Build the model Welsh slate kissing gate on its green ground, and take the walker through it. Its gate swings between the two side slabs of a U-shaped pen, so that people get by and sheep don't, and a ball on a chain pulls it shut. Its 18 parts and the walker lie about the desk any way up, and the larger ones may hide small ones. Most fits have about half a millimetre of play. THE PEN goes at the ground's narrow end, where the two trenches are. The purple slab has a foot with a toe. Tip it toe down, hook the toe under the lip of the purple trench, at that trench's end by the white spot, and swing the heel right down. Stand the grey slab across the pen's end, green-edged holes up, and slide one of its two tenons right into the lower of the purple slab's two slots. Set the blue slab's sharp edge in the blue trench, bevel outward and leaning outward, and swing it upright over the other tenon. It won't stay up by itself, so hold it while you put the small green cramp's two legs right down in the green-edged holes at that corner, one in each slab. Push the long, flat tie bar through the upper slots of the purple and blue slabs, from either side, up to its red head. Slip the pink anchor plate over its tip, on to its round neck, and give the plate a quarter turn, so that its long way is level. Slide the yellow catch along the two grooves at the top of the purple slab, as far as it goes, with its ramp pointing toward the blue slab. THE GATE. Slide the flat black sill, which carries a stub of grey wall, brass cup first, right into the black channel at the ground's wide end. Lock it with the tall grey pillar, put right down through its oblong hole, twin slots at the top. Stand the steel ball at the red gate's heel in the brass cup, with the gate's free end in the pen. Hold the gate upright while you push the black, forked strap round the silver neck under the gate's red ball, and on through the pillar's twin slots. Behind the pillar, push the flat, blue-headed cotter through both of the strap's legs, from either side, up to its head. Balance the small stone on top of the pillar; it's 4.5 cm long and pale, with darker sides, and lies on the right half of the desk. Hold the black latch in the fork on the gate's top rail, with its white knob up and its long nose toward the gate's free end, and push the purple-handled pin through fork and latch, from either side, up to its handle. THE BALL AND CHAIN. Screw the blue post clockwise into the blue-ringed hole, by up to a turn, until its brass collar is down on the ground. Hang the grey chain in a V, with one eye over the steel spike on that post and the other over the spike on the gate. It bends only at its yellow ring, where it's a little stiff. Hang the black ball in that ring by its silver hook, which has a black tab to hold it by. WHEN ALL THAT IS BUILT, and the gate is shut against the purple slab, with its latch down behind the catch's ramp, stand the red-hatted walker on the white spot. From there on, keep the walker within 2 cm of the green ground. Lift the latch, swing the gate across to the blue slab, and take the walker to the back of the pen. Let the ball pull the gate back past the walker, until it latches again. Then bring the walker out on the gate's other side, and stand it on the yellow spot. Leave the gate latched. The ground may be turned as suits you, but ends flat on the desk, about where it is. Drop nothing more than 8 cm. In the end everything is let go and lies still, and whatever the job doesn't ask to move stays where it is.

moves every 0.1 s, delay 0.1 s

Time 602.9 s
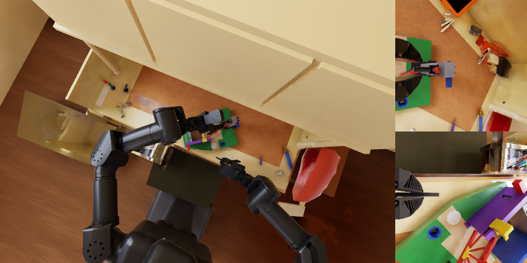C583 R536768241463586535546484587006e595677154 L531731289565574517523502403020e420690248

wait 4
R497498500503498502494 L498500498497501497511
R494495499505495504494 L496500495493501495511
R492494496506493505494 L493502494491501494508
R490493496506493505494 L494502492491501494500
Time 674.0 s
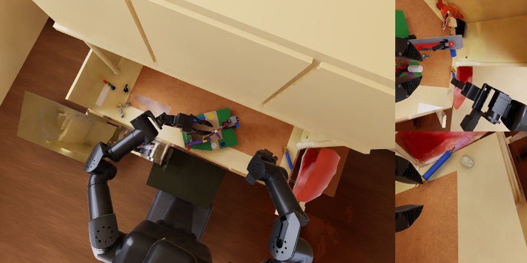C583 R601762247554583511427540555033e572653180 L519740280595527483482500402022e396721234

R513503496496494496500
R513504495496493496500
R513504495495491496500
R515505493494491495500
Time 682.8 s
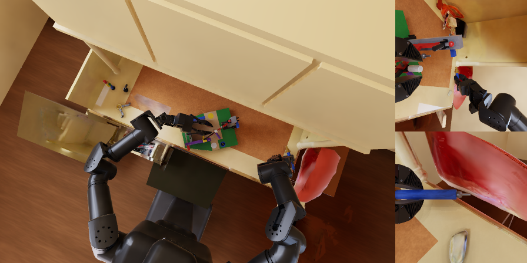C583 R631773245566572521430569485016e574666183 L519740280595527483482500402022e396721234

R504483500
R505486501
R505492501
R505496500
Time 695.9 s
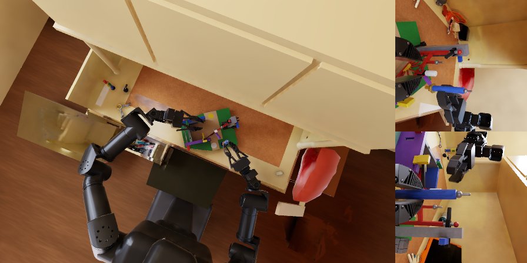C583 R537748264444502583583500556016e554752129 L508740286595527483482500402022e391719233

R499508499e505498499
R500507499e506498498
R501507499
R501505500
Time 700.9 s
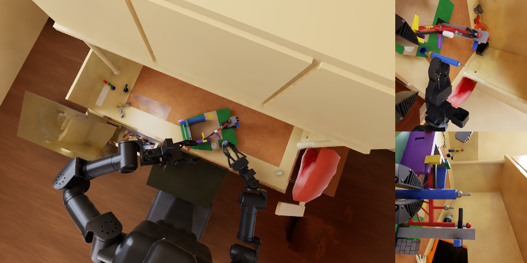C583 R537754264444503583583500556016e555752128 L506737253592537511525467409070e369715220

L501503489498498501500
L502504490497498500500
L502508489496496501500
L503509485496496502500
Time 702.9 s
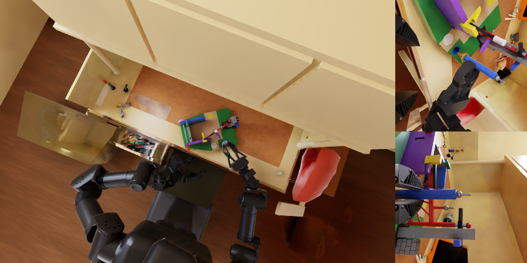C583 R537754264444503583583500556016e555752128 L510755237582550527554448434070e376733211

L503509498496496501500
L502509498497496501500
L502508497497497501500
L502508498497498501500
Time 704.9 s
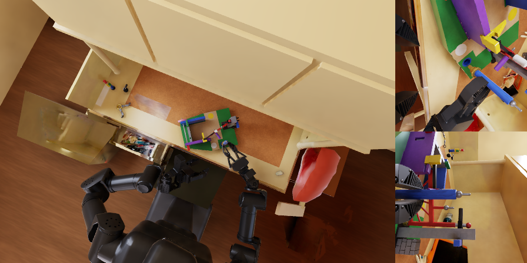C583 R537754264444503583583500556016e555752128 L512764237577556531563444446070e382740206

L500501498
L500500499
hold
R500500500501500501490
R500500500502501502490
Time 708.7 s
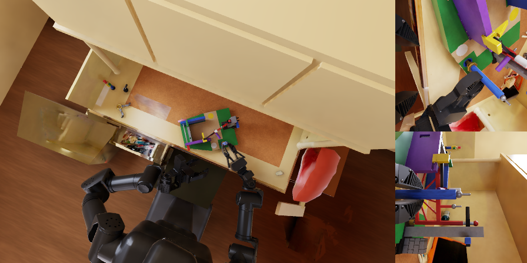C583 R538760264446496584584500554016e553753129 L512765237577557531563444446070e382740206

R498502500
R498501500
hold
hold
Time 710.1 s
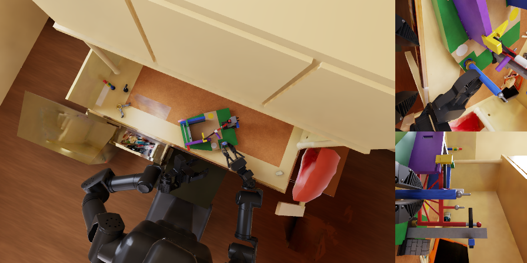C583 R537762264445495584584500555016e553753130 L512765237577557531563444446070e382740206

R501503500
R501504500
R501505501e505498502
R501505501499500500490e506497501
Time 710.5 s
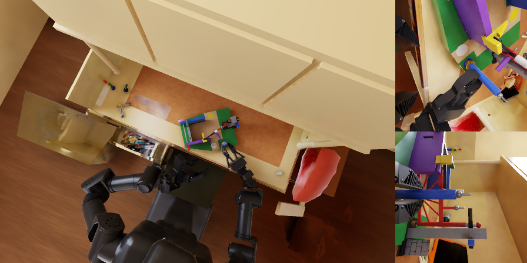C583 R537762264445495583584499555016e553753130 L512765237577557531563444446070e382740206

R501505500
R502505500
R502505500
R502505500
R502505500
R502505500
R502505500
R502505500
R502505500
R502505499
R502505499
R502504500
R502504500
R501503500
R501501500
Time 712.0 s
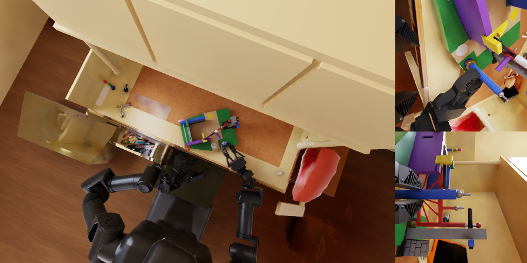C583 R537762264445495583583499555016e554752131 L512765237577557531563444446070e382740206

R501500500499500500514
R501500500500500500510
R501499500500500500508
hold
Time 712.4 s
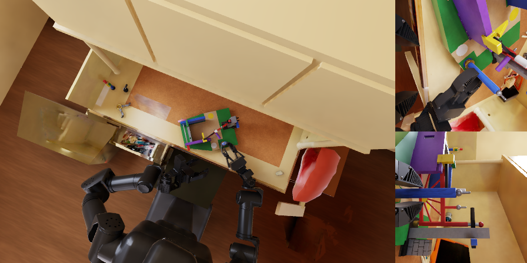C583 R537763264445496583583500555024e555752130 L512765237577557531563444446070e382740206

R500498500
R500498500
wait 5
R503501495
R507502490
R507504491
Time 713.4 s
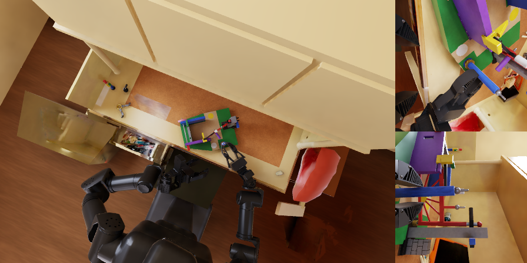C583 R538762263445495583583500555025e555752130 L512765237577557531563444446070e382740206

R505503490500499500509
R505501488500498499509
R507501486500499499507
R506500486500499499500
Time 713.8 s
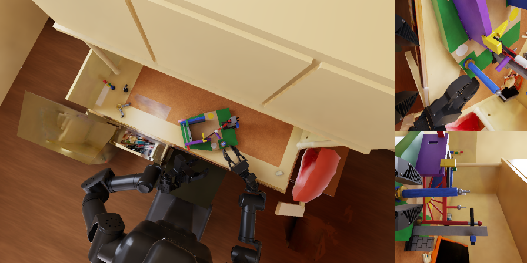C583 R541762259443496582582499557032e557751127 L512765237577557531563444446070e382740206

R504502489
R501500490500495493500
R497499487501490488500
R497497488503488486500
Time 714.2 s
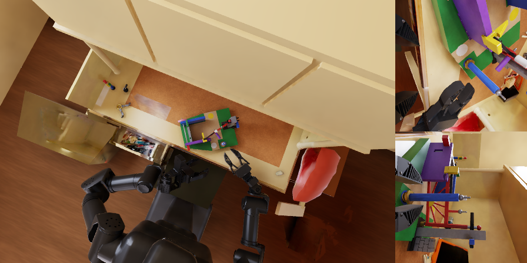C583 R542762254439499579579493561033e560749124 L512765237577557531563444446070e382740206

R495497489502488486500
R495498490501488486500
R493495490502488486500
R492494490503488486500
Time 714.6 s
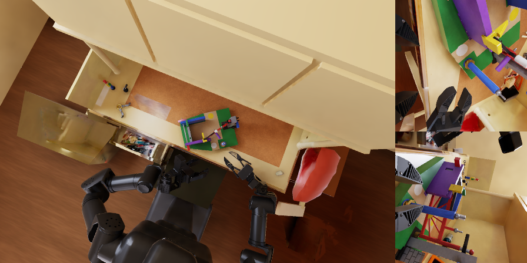C583 R540761249426511567563476574033e567745125 L512765237577557531563444446070e382740206

R492494490502488486500
R492493492502488486500
R492492493502488485500
R492491493503487485500
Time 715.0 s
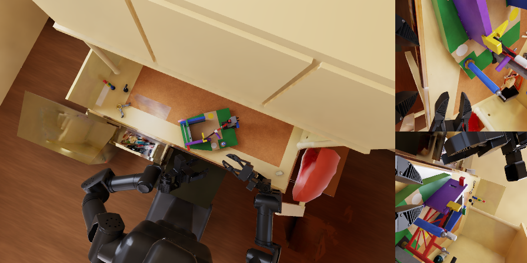C583 R536758245419525553543463582033e573740128 L512765237577557531563444446070e382740206

R493491494503487486500
R493491497502488486500
R494490498502488486500
R494488499502488486500
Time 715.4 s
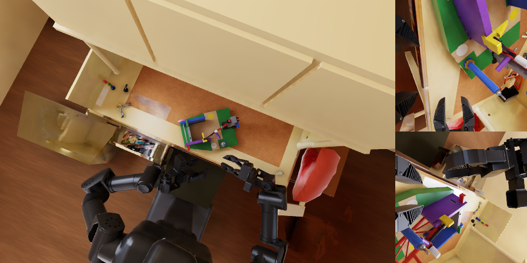C583 R534755242418541539518454587033e578736134 L512765237577557531563444446070e382740206

R495489500503488486500
R496488502503488486500
R496488504502488486500
R496488506502488486500
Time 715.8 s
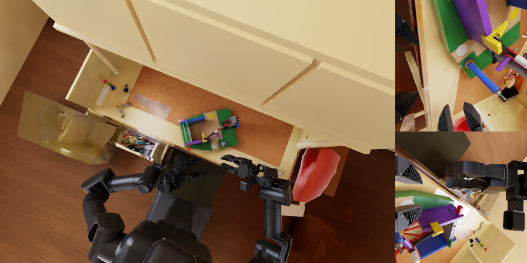C583 R532750242422557526492450586033e581731143 L512765237577557531563444446070e382740206

R497488507503488486500
R499488508503488486500 L502500500497498500500
R500488509502488487500 L504500501493496501500
R499493507501494493500e506480517 L503499502496497501500
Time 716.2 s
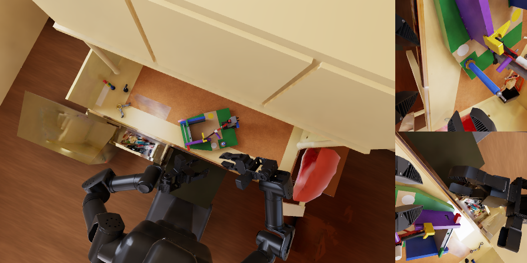C583 R531745244431571515466451581033e581725154 L513765236576558530564442450070e383741206

R500494508501494492500e507477516 L507497504495496500500
R504495507501491487500 L512498504489494501500
R500493509502493492500 L510497504492495501500
R500495507501495494500 L510496506495496501500
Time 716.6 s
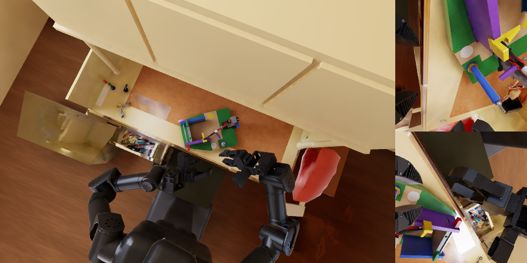C583 R531742247440579509452455575033e582717162 L516765236573563527568438461070e389744206

R502497507500494493500e504476515 L512498504493496501500
R501494509501493492500e504471517 L515496504492495500500
R505497506501495492500 L512497503494496501500
R502497506501495493500 L512497503494497501500
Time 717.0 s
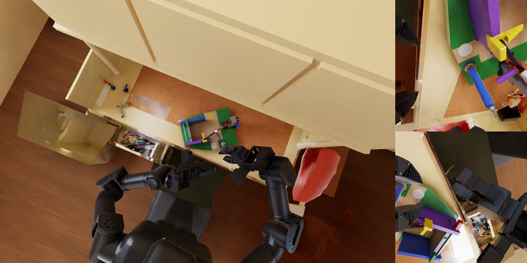C583 R532740249447585506441459569033e582710169 L521764238570566525571435472070e397747207

R501498507501494493500 L513497504493496501500
R501496509501494493500e498476515 L514497505493496501500
R502496508500495493500e500472514 L514497504494496500500
R506496508501494491500 L514498504493495501500
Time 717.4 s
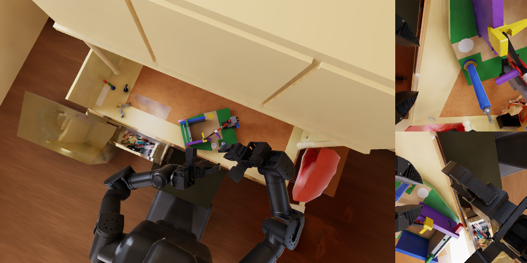C583 R532738252455589503431464563033e580704174 L526763239568570522573434482070e406749208

R504497508501493491500 L513498502492496501500
R502497509501494492500 L513497503493496501500
R502498508501495494500e495478512 L510498504494496501500
R503498508501494493500e494474512 L508498503494497500500
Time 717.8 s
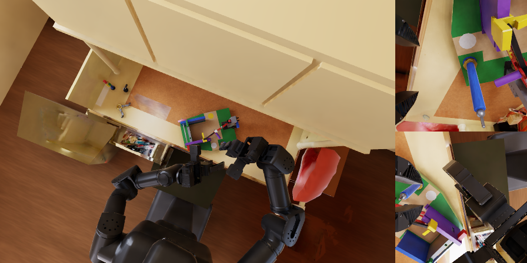C583 R533737255465594501422471555033e577697180 L531762239566573519575434494070e413750209

R507498508501494491500 L506498503494496501500e507494511
R503498508501494492500 L506498504494496501500e506492515
R503499507500495493500 L505499503496498501500
R502499507500495494500e490480510 L503500502497498501500
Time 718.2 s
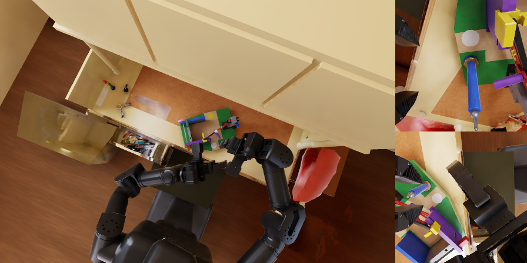C583 R535736257476597499415479548033e574690185 L534762240565575515575434504070e417748211

R502499506501495494500e491478509 L502499501497498501500
R506499506501496492500 L502499501e498491513
R503500506501496493500 L502499502498499500500e495489516
R502500505501496495500 L500499502
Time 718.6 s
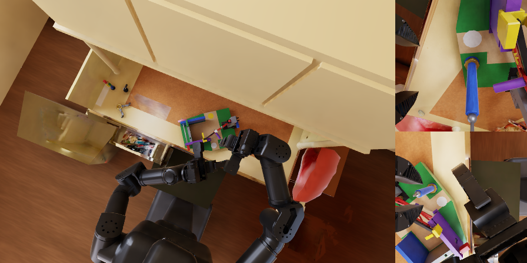C583 R536735260484599499410486541033e570684189 L535762240564576513576435509070e418747214

R502500504500496495500e491483506
R503501504500497495500e490481506
R505500504501497494500 Le496492511
R503501503501497495500 Le495490513
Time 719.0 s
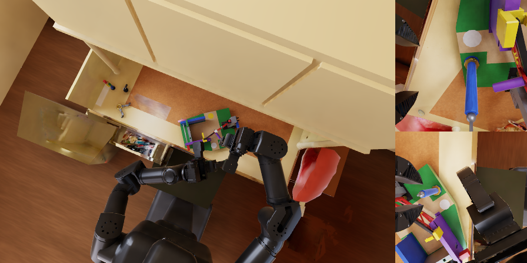C583 R536735261491600499407492535033e566679192 L535762240564576513576435510070e418746216

R501501504500497496500
R501501504500497496500e490488505
R501501502e494487502
R504500501
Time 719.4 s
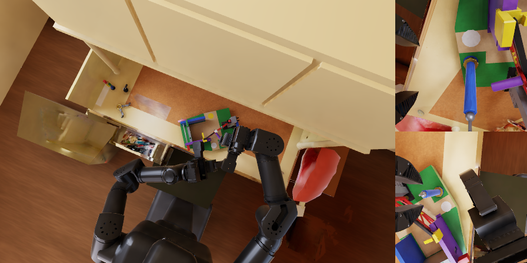C583 R536735262496600500405496531033e563677193 L535761240563576513576435509070e416744218

R502502502500499499500 Le496491511
R501503502 Le496491511
R500504502500499498500
R501504502e495495502
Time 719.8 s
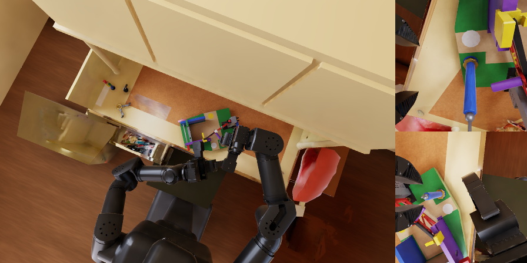C583 R537736263498600500405498530033e561675194 L535761241563576513576435509070e415742220

R500504502e495494502
R503502502501500498500
R501502502 Le497492509
Le497493508
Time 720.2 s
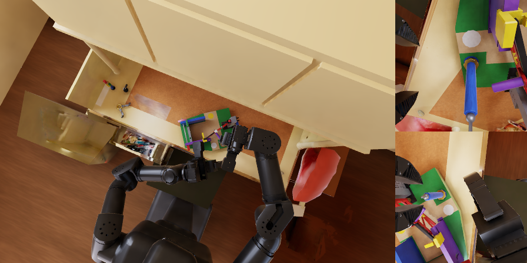C583 R537737264499600501404499529033e560674195 L535762240564576513576435509070e415742221

hold
hold
hold
hold
hold
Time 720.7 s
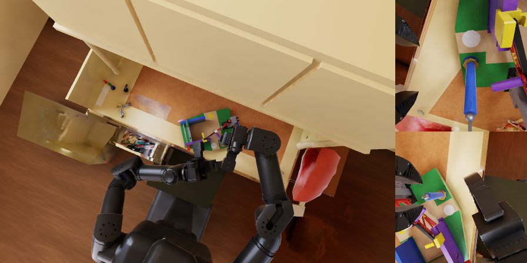C583 R538737264499600501404499529033e560674195 L535762240563576513576435509070e415740222

hold
hold
hold
R500506500500499499500
R500511500500498499500
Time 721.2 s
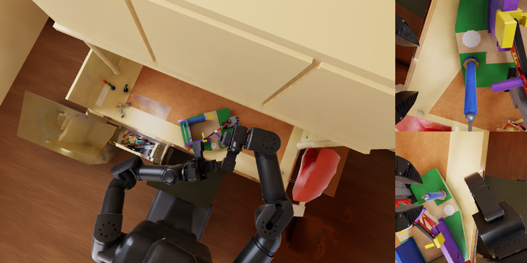C583 R538737264500600501404499529033e560674195 L535762240563576513576435509070e415740222

R499512499499498500500
R500511499499498501500
R500510500
R500506500
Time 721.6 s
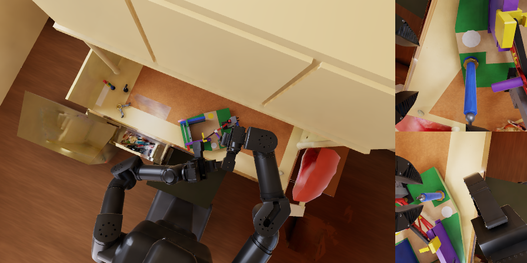C583 R538742264500600500403500526033e558676196 L535762240563576513576435509070e415740222

R499504500
R499506500500499500500
R499507500
R499506500500499501500
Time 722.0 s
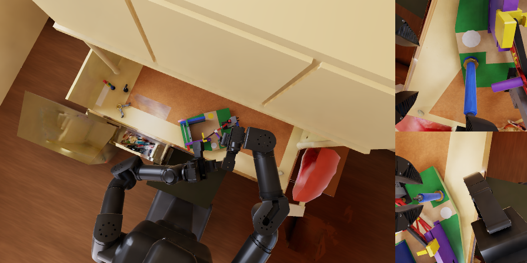C583 R538744264500600500403500525033e558677196 L535762240563576513576435509070e415740222

R499506500
R499505500
R499504500500499500500
R499504500
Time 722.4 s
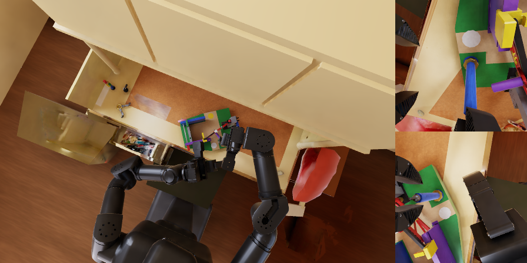C583 R538746264500600500403500524033e558678196 L535762240563576513576435509070e415740222

R499504500
R499503499
R499503500
R500503500e500507500
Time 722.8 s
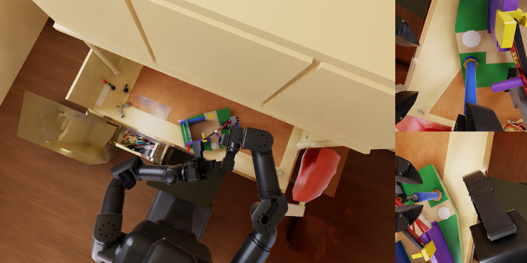C583 R538748264500600500403500524033e558679196 L535762240563576513576435509070e415740222

R500503500e500507500
R498503499
R501502500
R500503500
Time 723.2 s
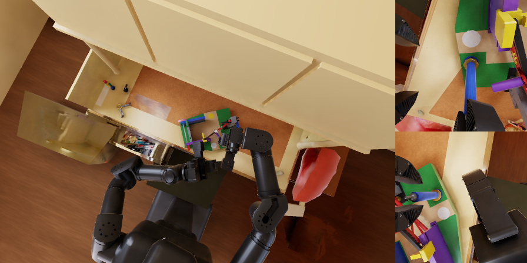C583 R537749264500600500403500524033e558681196 L535762240563576513576435509070e415740222

R500503500
R499503500
R499502500
R499502500
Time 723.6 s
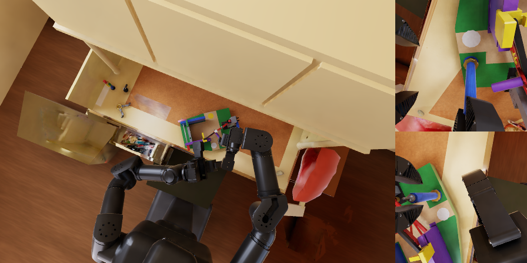C583 R538750264500600500403500524033e558681196 L535762240563576513576435509070e415740222

R499503500
R499502500500500500467
R499501500500499500467
R499500500500499500476
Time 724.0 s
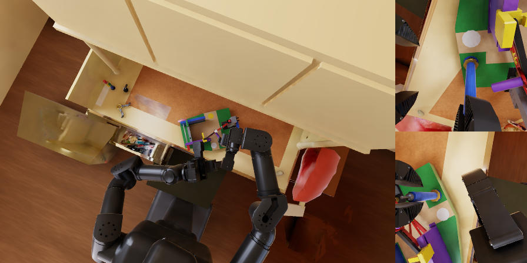C583 R538751264500600500403500523020e558681196 L535762240563576513576435509070e415740222

R499500500500500501485
R499500500500500501485
R499500500500500500485
hold
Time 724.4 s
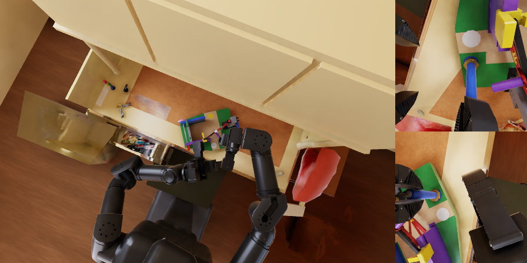C583 R538751264500600500403500523016e558681196 L535762240563576513576435509070e415740222

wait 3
R500500500500504500490
R500500500500508500490
R500500499500513500490
R500500499500516500490
R500500499500517500490
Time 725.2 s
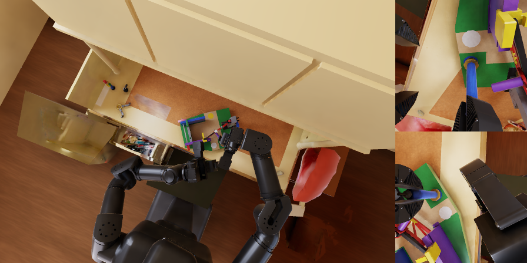C583 R538751264500600500407500538016e563681194 L535762240563576513576435509070e415740222

R500500499500517500490
R499500499500517500490
R499500499500517500490
R499500499500517500490
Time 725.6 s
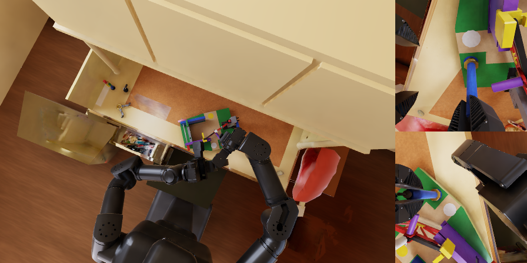C583 R538751264500600500421500561016e569681189 L535762240563576513576435509070e415740222

R499500499500517500490
R499500499500517500490
R499500499500517500490
R499500499500517500490
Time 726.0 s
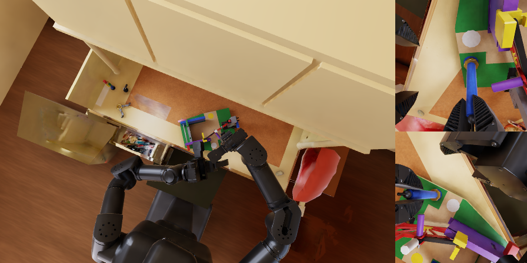C583 R538751264500600500440500580016e573680187 L535762240563576513576435509070e415740222

R499500499500517500490
R499500499500517500490
R499500499500517500490
R498500500500517500490
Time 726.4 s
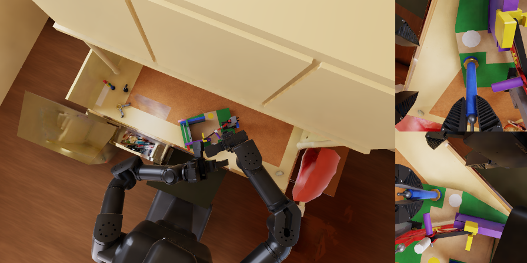C583 R538751264500600500463500593016e574680186 L535762240563576513576435509070e415740222

R499500500500517500490
R499500500500517500490
R498500500500517500490
R498500500500517500490
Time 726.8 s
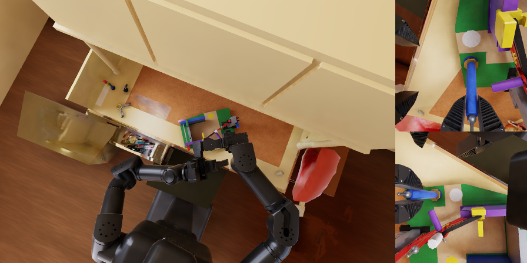C583 R538751264500600500489500599016e573680186 L535762240563576513576435509070e415740222

R498500500500517500490
R499500500500516500490
R498500500500515500490
R498500500500511500490
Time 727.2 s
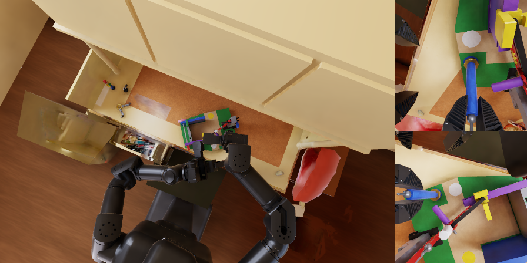C583 R538751264500600500514500599016e571681188 L535762240563576513576435509070e415740222

R498500500500507500490
R499500501500504500490
hold
hold
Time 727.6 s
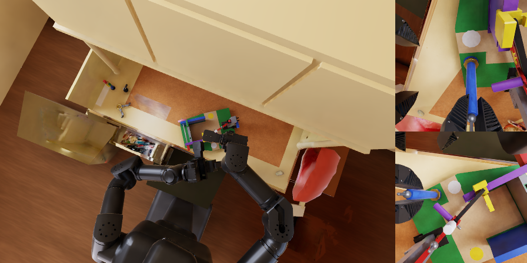C583 R538751264500600500524500597016e570681189 L535762240563576513576435509070e415740222

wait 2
R499500500500500500540
R499500500500499500540
R500500500500500500539
R501500500500500500521
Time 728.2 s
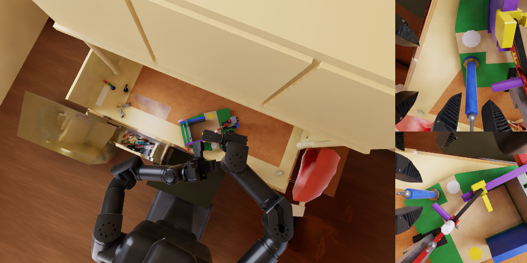C583 R537751264500600500523500597045e570681189 L535762240563576513576435509070e415740222

R501500500500500500509
hold
hold
hold
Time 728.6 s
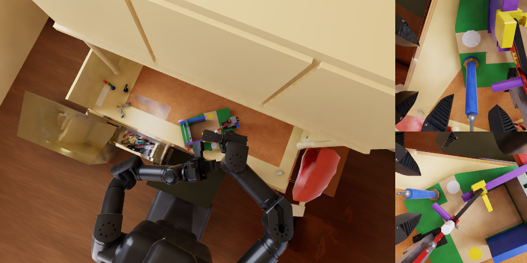C583 R537751264500600500523500597059e570681189 L535762240563576513576435509070e415740222

hold
R501500500500496500500
R501499499500492500500
R502499499500488499500
R501498500501484499500
R500498500501482499500
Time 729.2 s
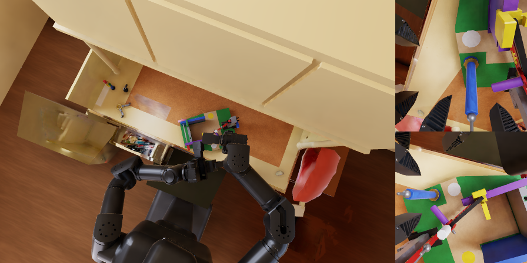C583 R537751264500600500509500600059e571681188 L535762240563576513576435509070e415740222

R501498500500482500500
R501499500500482500500
R504499501500483499500
R503499500500483499500
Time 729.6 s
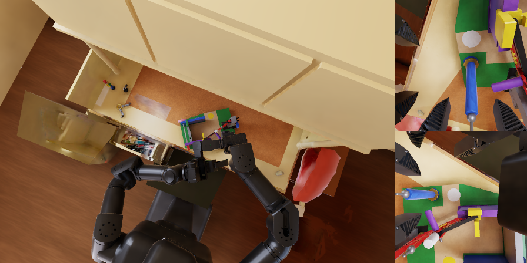C583 R537751264500600500481500598059e573680186 L535762240563576513576435509070e415740222

R503499501500483500500
R503499501500483500500
R503499501501483499500
R502500500500483499500
